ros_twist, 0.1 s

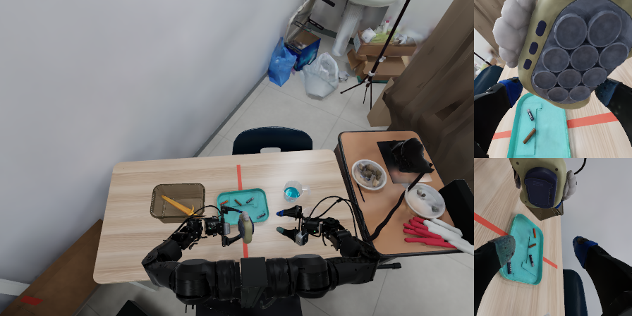R 236 -133 204, 22 96 -17, 53 3 85, 67. L 246 7 171, 11 -97 -21, -89 0 -46, 84. Camera -109 45 1244, 53 -2 -85, -4 -100 0

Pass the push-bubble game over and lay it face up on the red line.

right_twist: {linear: {x: 0.017, y: -0.118, z: -0.019}, angular: {x: -0.33, y: 0.04, z: -0.49}}
right_gripper: {position: 0.068}
left_twist: {linear: {x: -0.023, y: 0.011, z: -0.047}, angular: {x: 0.56, y: 0.33, z: 0.32}}
left_gripper: {position: 0.043}
